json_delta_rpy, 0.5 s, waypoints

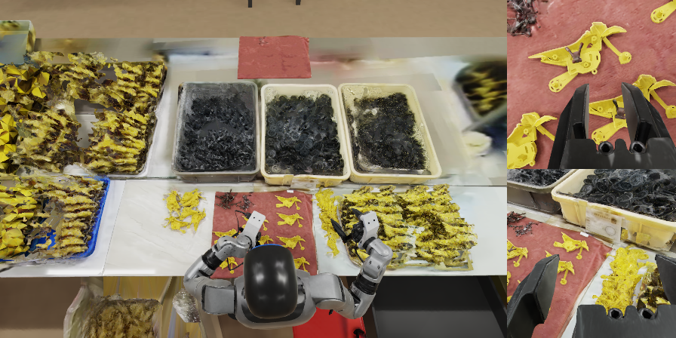R 242 -272 191, 87 40 -30, 39 -92 -8, 84. L 257 26 46, 55 -32 -77, -51 -86 -1, 28. Camera -102 47 1148, 50 -3 -87, -7 -100 -1

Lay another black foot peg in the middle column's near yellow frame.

{"right": {"position": {"x": 0.0, "y": 0.1, "z": 0.1}}, "left": {"position": {"x": 141.1, "y": 25.5, "z": -8.1}, "rotation": {"roll": 0.7, "pitch": 0.1, "yaw": 31.3}, "grip": 0.35}}
